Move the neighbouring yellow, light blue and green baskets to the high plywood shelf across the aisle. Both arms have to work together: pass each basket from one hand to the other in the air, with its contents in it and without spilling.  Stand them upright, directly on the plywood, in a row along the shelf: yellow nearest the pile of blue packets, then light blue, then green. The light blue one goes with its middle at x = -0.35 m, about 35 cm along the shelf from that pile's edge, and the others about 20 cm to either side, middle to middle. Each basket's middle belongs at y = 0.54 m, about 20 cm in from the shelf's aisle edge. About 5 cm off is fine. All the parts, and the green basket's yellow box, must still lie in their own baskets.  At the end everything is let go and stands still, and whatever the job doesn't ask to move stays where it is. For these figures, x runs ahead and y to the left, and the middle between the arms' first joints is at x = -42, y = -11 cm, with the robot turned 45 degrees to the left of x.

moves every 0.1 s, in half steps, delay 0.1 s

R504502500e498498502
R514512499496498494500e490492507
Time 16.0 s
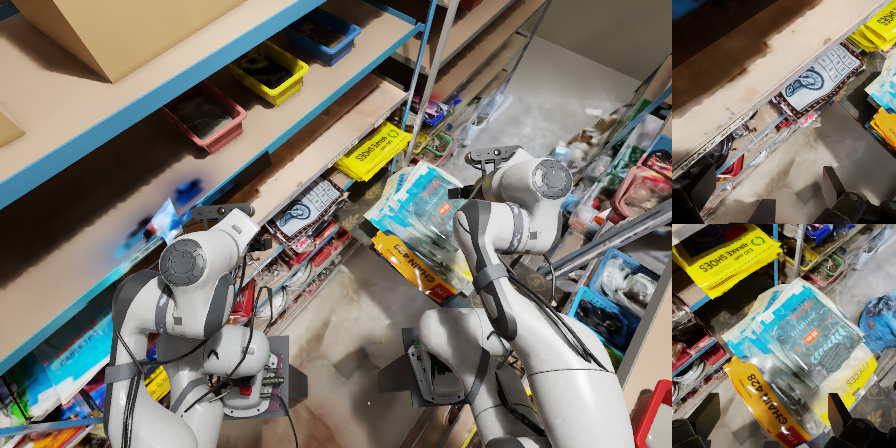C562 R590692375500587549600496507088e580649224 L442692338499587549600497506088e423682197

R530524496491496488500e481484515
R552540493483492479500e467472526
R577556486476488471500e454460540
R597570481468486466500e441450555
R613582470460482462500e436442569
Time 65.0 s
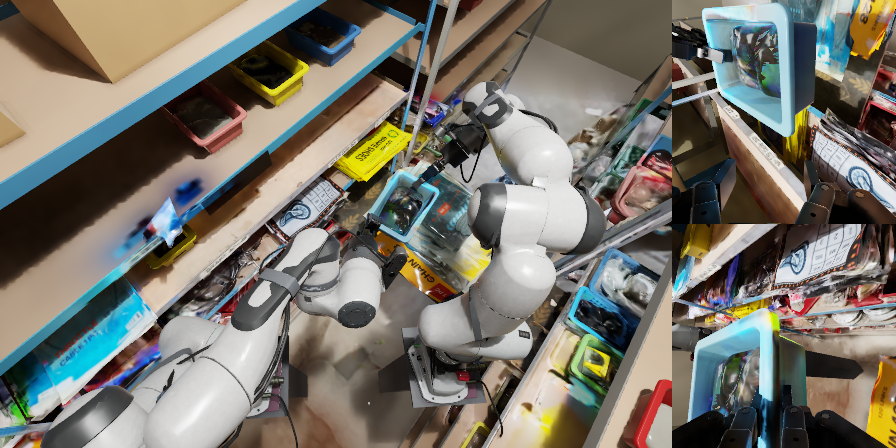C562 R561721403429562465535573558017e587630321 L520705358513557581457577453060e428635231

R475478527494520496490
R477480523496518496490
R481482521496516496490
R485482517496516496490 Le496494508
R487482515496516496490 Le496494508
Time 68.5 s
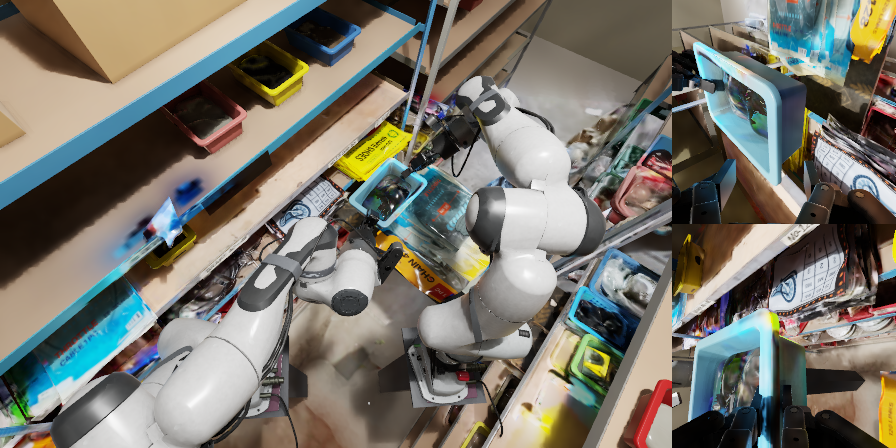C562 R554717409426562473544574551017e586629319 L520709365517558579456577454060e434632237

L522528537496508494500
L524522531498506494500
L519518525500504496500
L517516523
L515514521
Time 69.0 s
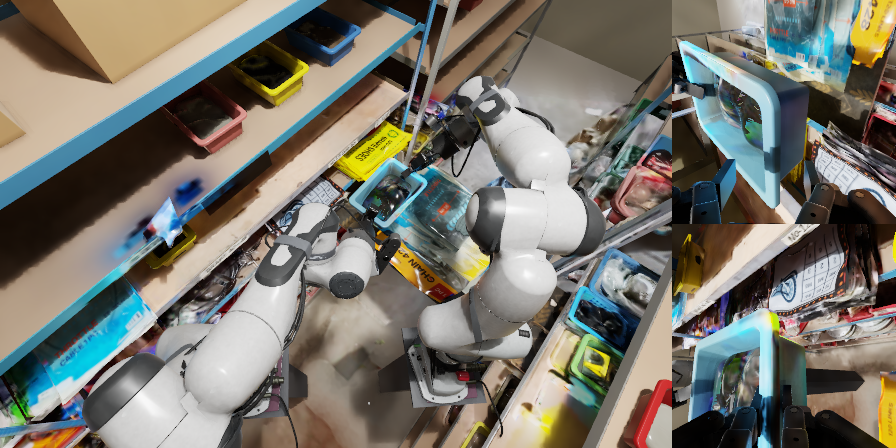C562 R554717409426562473544574551017e586629319 L522714371519560578455576453060e443630242

L513512521
L511512519
L511510515
L511510515
L511510515
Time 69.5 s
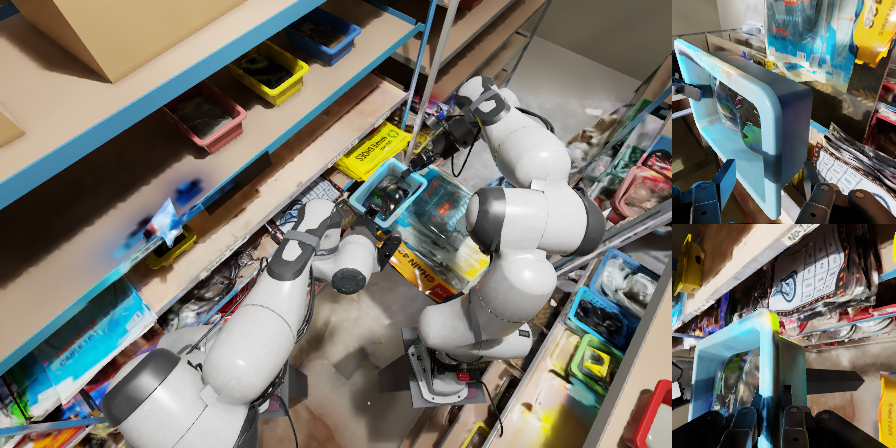C562 R554717409426562473544574551017e586629319 L523716374519559578456576453060e448631244

L509508512
L506506508
L506504506
L506504504
L506504504
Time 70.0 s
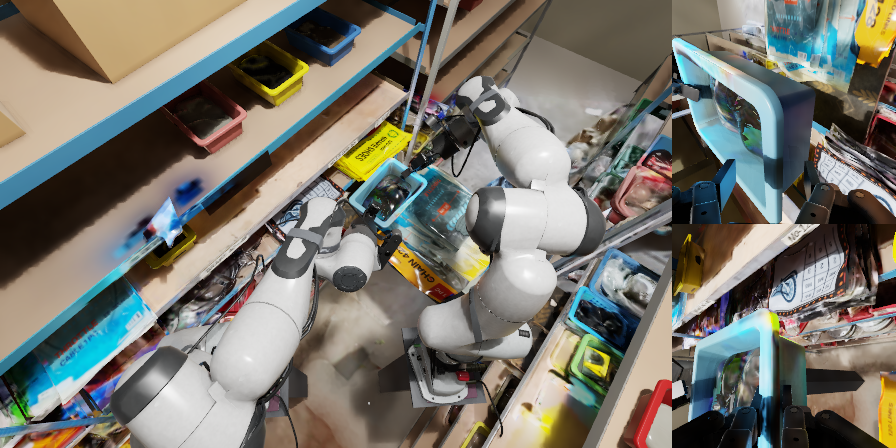C562 R554717409426562473544574551017e586629319 L524716375519559578456576453060e450631245

L506504504
L502502504500502496460
L500500502500502498460
L500498500502500500460
L500496498502500500460
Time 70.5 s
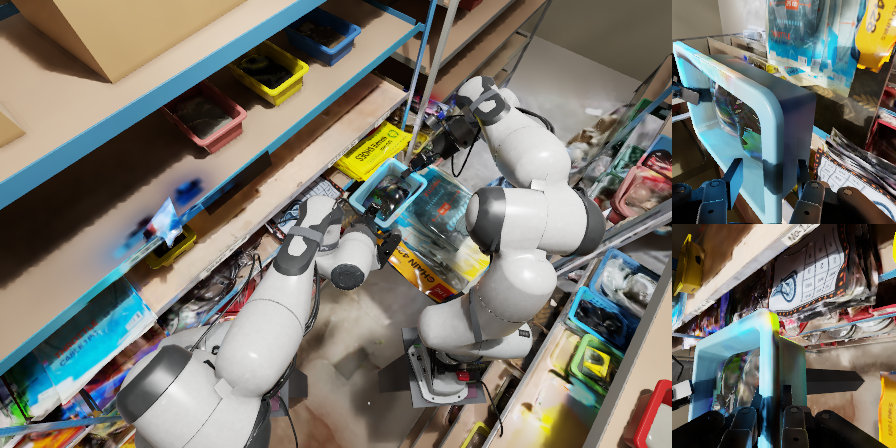C562 R554717409426562473544574551017e586629319 L524717375521560577456577453040e452631245

L500496498502500500461
L498496500502500500470
L498496500502500500479
L498494500502500500480
L498494500502500500480
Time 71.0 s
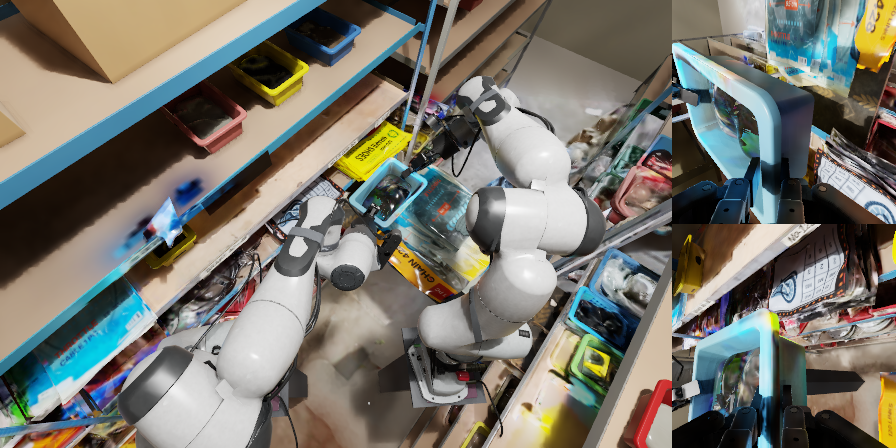C562 R554717409426562474544574551017e586629319 L525717375521559578456577453020e452631245

L498494500502500500480
L500494500
L500496500
L500496500
L500496500
L500496500
L500496500
L500496500
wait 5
R500502500500500500540
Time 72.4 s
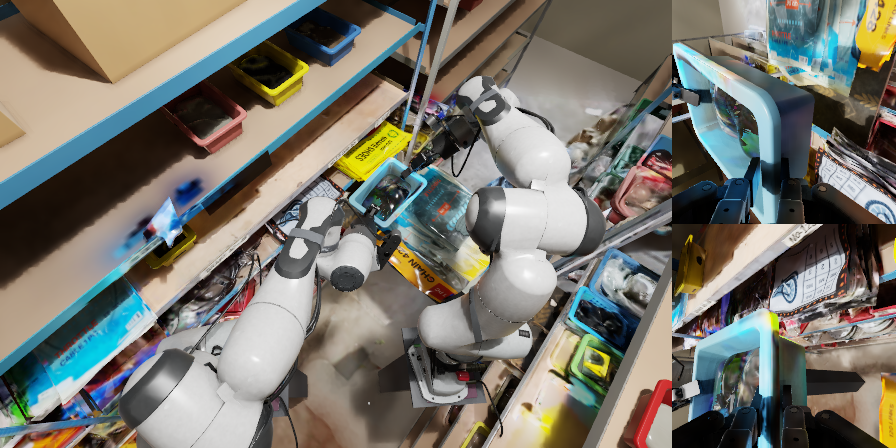C562 R554717409426562473544574551017e586629319 L524717375522559578456577454020e452632244

R500502500500500500540
R500502500500500500540
R500502500500500500533
R500502500500500500523
R500502500500500500514 L500506500
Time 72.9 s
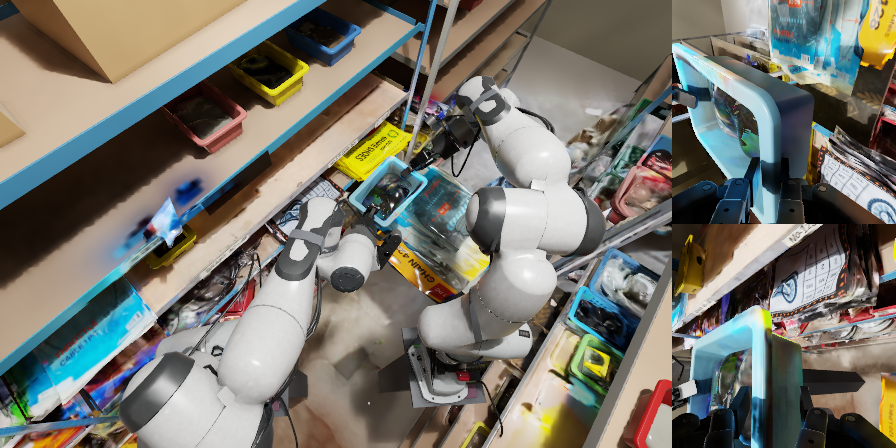C562 R554717409426562473544574551055e586629319 L524716375521558579456577455020e453632243

R500502500500500500505 L500506500
L500506500
L500506500
L500506500
L500504500
hold
